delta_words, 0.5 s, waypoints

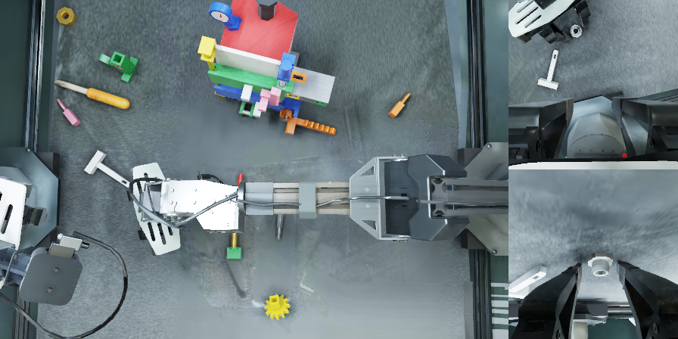R -219 705 -31, -46 88 -13, 27 0 -96, 35. L -296 498 -48, 1 100 0, -28 0 -96, 37. Camera 719, -1 100 8, 100 1 0

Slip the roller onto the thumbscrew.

R right 0 close 35 L right 0 tipaway 0 open 1
